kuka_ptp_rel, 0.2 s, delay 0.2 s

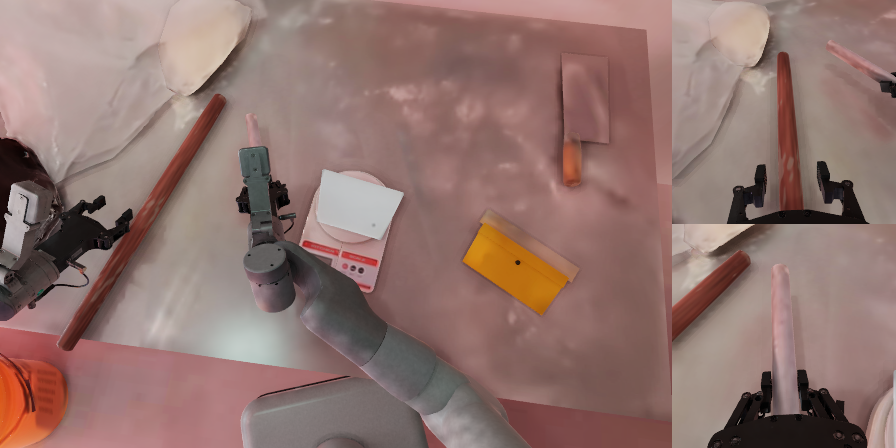R joints 29 -3 -43 -83 52 37 -61, 571 29 65, 81 1 -59, 0 -100 -2, 24. L joints -43 68 52 -92 -62 24 -22, 547 274 129, 67 -52 -53, -61 -79 0, 47. Camera 230 -39 877, 28 -6 -96, -20 -98 0

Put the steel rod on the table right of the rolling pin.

R: PTP_REL {A1 0.09, A2 -0.71, A3 -1.06, A4 2.56, A5 -0.86, A6 -1.97, A7 1.17}
R: GRIP(0.0)
L: GRIP(48.2)
